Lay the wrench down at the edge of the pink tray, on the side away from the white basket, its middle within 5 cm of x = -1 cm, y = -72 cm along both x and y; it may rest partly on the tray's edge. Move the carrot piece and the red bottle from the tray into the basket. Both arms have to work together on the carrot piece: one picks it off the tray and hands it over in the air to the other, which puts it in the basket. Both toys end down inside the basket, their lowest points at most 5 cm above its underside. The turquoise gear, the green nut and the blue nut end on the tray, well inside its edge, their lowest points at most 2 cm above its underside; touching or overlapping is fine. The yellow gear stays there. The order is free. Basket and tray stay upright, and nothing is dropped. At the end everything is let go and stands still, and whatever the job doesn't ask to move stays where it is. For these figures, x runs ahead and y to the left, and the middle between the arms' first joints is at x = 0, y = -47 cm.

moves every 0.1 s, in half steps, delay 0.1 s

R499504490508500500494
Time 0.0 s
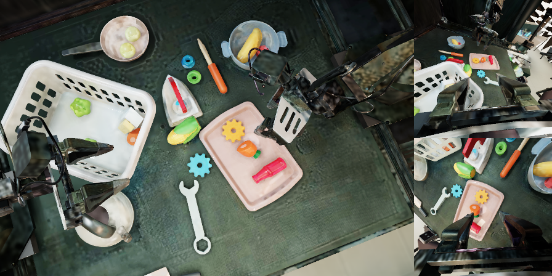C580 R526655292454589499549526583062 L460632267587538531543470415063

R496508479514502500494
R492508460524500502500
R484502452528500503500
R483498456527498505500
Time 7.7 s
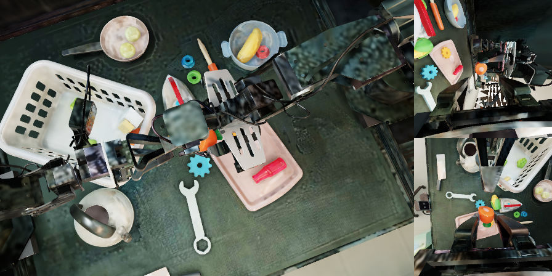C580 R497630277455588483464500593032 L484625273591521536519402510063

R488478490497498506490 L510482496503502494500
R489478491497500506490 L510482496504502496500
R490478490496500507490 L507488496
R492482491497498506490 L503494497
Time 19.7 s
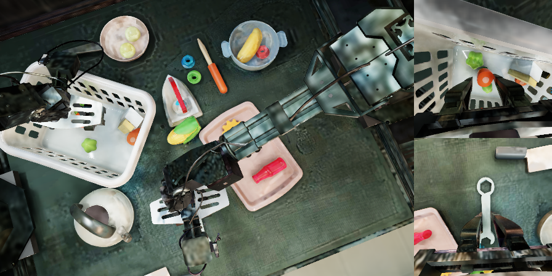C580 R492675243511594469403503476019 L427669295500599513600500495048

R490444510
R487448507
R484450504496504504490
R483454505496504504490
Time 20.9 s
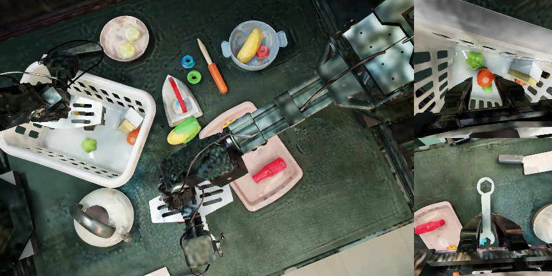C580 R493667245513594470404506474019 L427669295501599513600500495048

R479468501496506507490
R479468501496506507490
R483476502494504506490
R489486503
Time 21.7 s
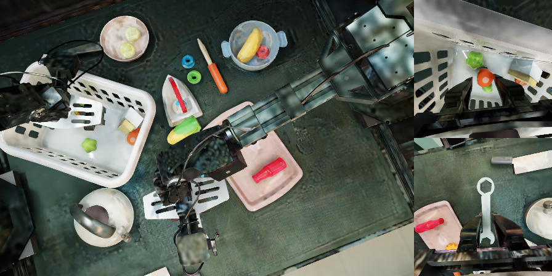C580 R490663246510594467403502477019 L427669295501599513600500495048

hold
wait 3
R511502509501498499490
R521502519
R543504536501496499490
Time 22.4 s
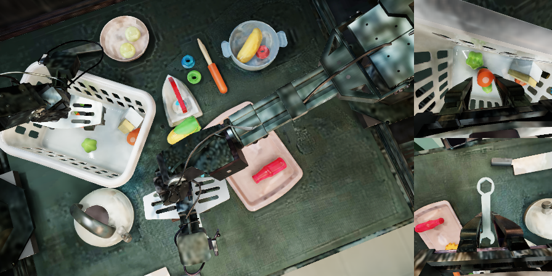C580 R491662246510594467403502476019 L427669295501599513600500495048

R555508552501494499490
R555510555501494499490
R557510559500496497490
R561514564500496497490
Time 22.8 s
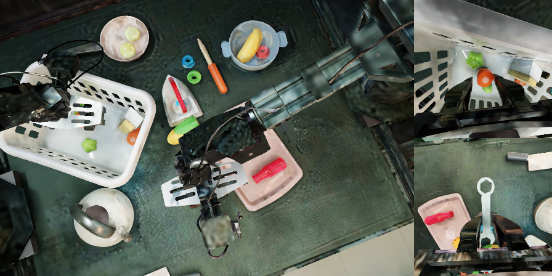C580 R501662254510594467404501471019 L427669295501599513600500495048

R559514562
R561514561502496496490
R565516562502496496490
R564516561502496496490
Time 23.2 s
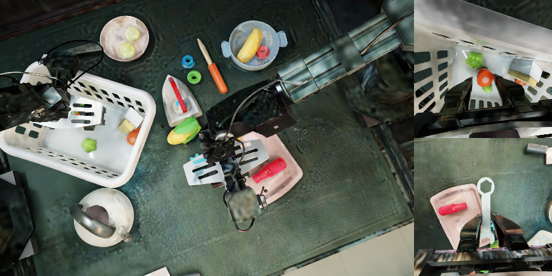C580 R511662264511594467406499467019 L427669295501599513600500495048

R564518561502496496490
R565520562503496494490
R564520561503496494490
R567520561502496493490
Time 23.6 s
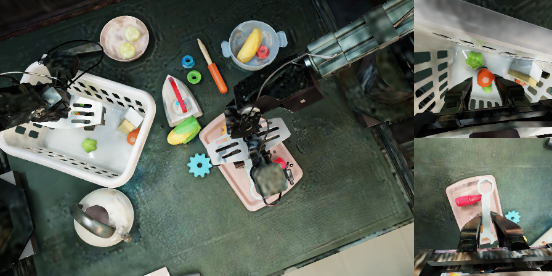C580 R522662274511594467407498463019 L427669295501599513600500495048

R568520562502496493490
R568522562502496493490
R567524561502496493490
R571526562503496492490
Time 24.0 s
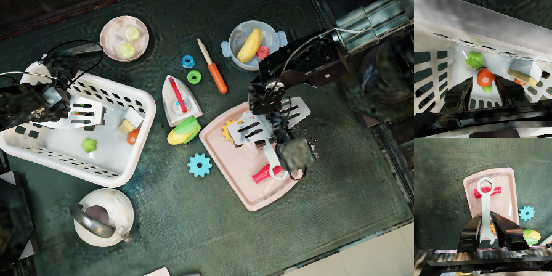C580 R530662283512594467409497459019 L427669295501599513600500495048

R568526560503496492490
R565536554503496492490
R562544551503496492490
R551558539503498492490
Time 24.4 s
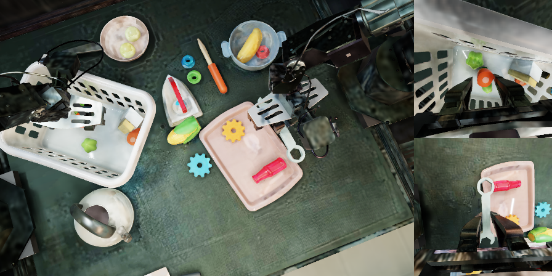C580 R540665291513594468410497456019 L427669295501599513600500495048

R539566529502500490490
R529562516502502490490
R525554512503502489490
R521540508503502489490
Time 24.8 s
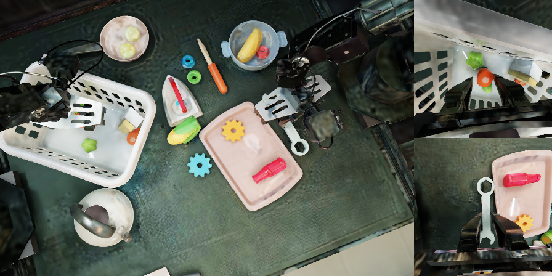C580 R542672294512594468410496456019 L427669295501599513600500495048

R521530508503502489490
R522524506502502487490
R521522505502500487490
R522520506502500487490
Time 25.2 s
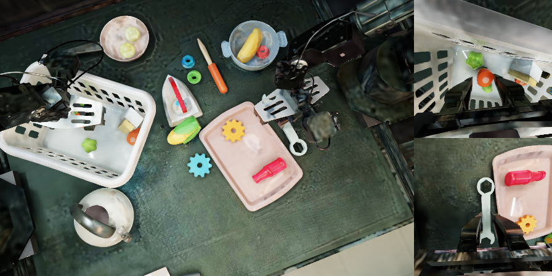C580 R542673294512594468410497456019 L427669295501599513600500495048

R522520506502500490490
R517514506502500493520
R511508503500500494520
R506506503500500497515
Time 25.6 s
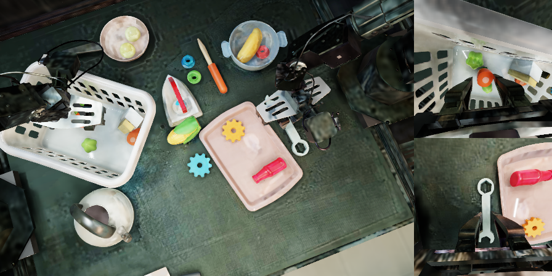C580 R544675295516594468410500456035 L427669295501599513600500495048

R503502500
hold
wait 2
R500486500
R500472500
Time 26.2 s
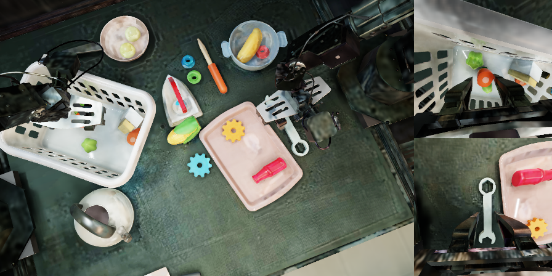C580 R545675295517593468410501456038 L427669295501599513600500495048

R493442504500500500508
R483420505500500503508
R463414516501508504505
R449416524506516506500
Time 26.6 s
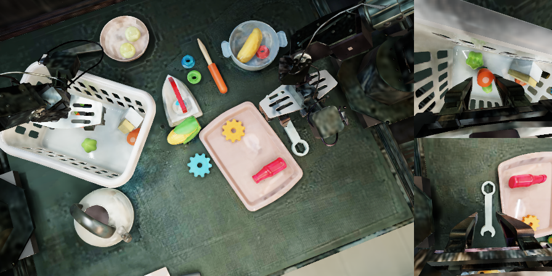C580 R544665296518593468410503457045 L427669295501599513600500495048

R436432534507520504500
R428444538506518506500
R427452539506516506500
R424464542507518504500
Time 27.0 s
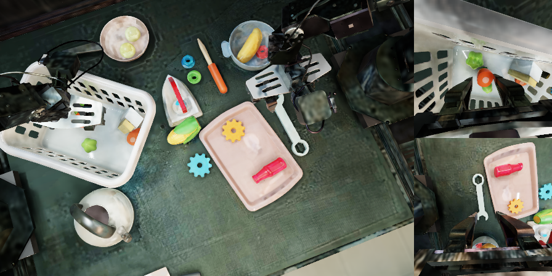C580 R534656302514595470406503467045 L427669295501599513600500495048

R423472543507520504500
R421476545506520506500
R420480546506518506500
R418486548507518504500
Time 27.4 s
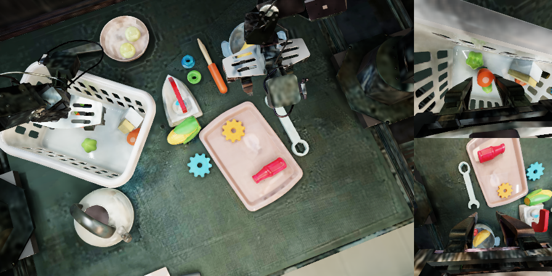C580 R521653311510596473402504479045 L427669295501599513600500495048

R420488546507518504500
R420490546506518506500
R417492546506518506500
R418494548506520506500
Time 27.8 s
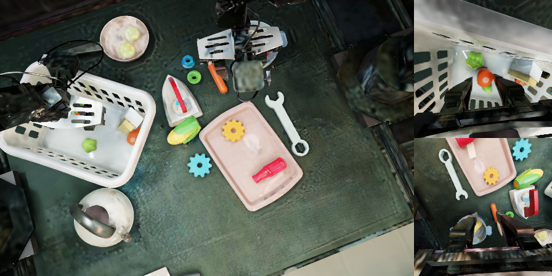C580 R511654318508597475401505488045 L427669295501599513600500495048

R418500548506520506500
R420504546507518507500
R424506545507518507500
R446498530506512506500
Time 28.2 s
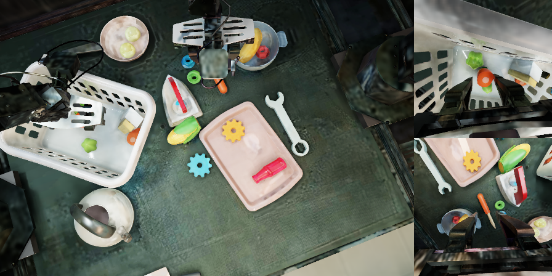C580 R499657325505597478400505499045 L427669295501599513600500495048

R453498526504510507500
R454500522504508507500
R453502523504510507500
R457496522504510507500
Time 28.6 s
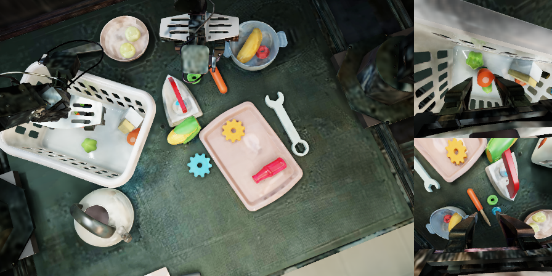C580 R494661329504598479400505505045 L427669295501599513600500495048

R463494519504508507500
R467492518504506507500
R471488513504504507500
R473488512503504509500
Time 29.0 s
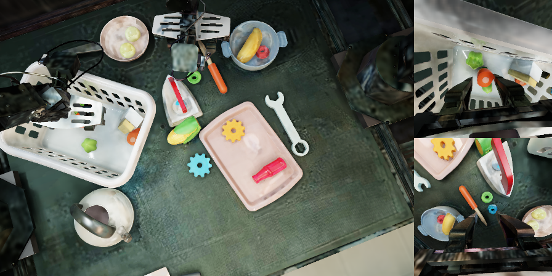C580 R490663331504598481400505508045 L427669295501599513600500495048

R471488511503506509500
R471488511503506509500
R474488511501504507500
R476484509501504507500
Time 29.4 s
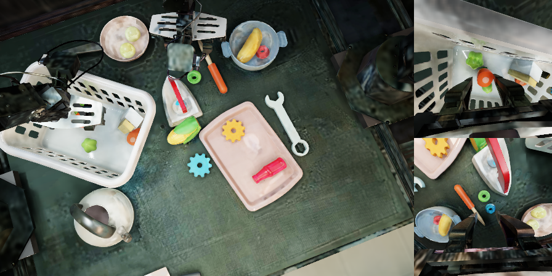C580 R489664332503598481401505510045 L427669295501599513600500495048

R480480508501504507500
R482478504501502507500
R483478502501502507500
R484478504501502507500
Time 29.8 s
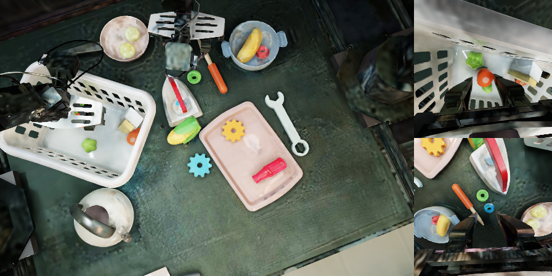C580 R488665332503598481401505510045 L427669295501599513600500495048

R484480504501502507500
R487482504503500506500
R490484501
R496488501
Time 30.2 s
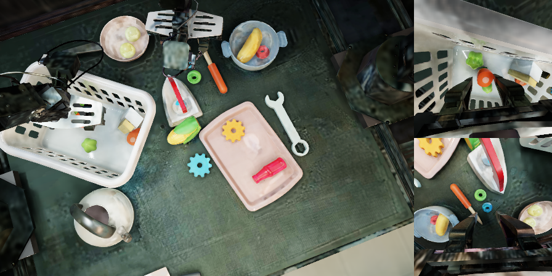C580 R486663333501598482401503511045 L427669295501599513600500495048

R497490500
R499492499
hold
hold
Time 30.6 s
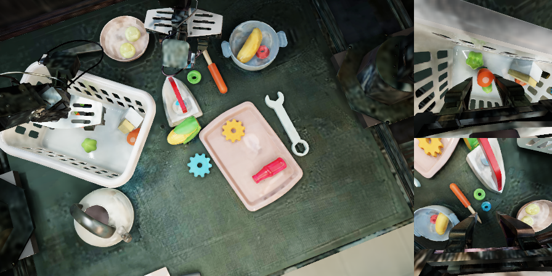C580 R486662333500598482401502511045 L427669295501599513600500495048

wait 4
R499510499
R497520500
R499540501
R501558499
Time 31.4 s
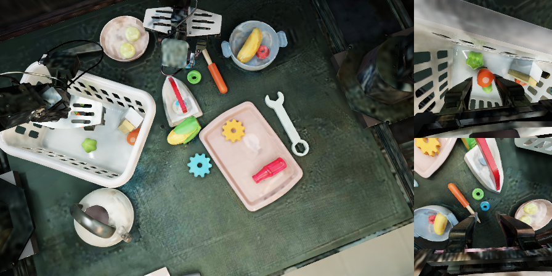C580 R485663334498599483401500511045 L427669295501599513600500495048

R507570499
R511572497497500494500
R511566497497500494500
R513556496497500494500
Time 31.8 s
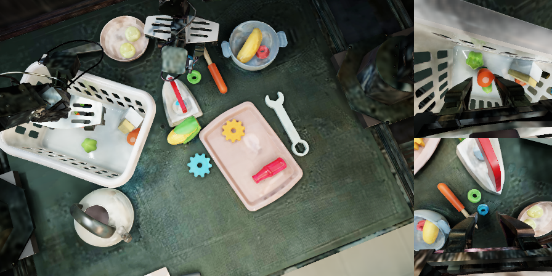C580 R484671334497599483401499512045 L427669295501599513600500495048

R514542497497500494500
R514530497499498493500
R516524499499498493500
R516522499499498493500
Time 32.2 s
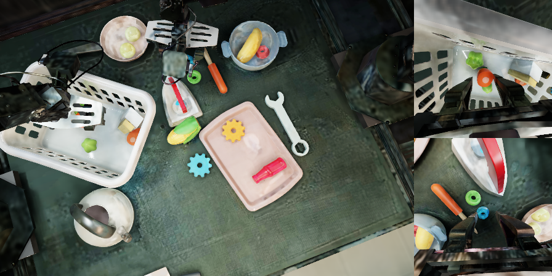C580 R484674333497598483401499512045 L427669295501599513600500495048

R514522497499498493500
R514522497497498494500
R513518499
R508510500
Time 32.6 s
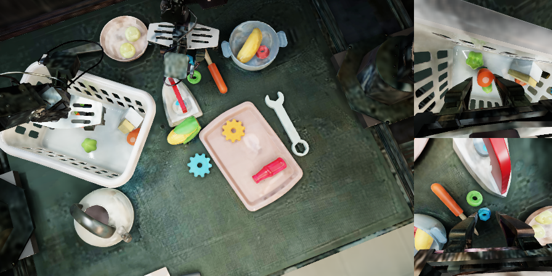C580 R485676333499598482401501510045 L427669295501599513600500495048

R504506502500502497470
R503504500499502499470
R503502503500502500482
R501502501500500500484
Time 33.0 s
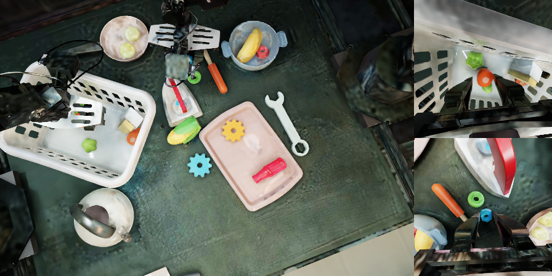C580 R485676333499598482401501511032 L427669295501599513600500495048

R501502501500500500484
R503502503501500499484
R501490501
R501478501
R501454501
R496430501
R490418501
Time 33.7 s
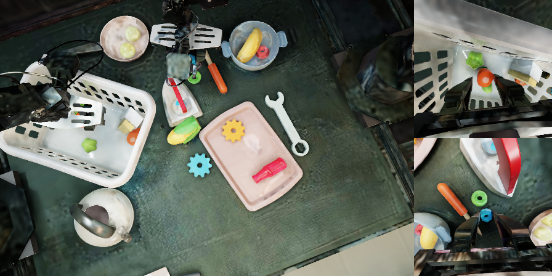C580 R488673333503598482401505510032 L427669295501599513600500495048

R484416501500502508490
R483438502500502508490
R483458502501500507490
R484470501501500507490
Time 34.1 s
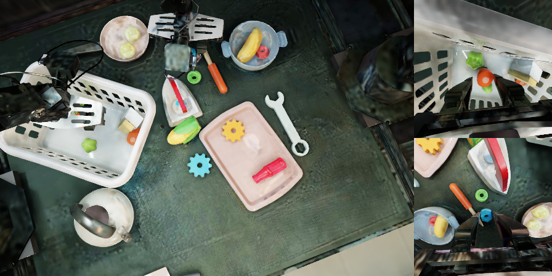C580 R488666333503598482401505510032 L427669295501599513600500495048

R484474501501500507490
R484474501501500507490
R484474501501500507490
R487480501501502507490
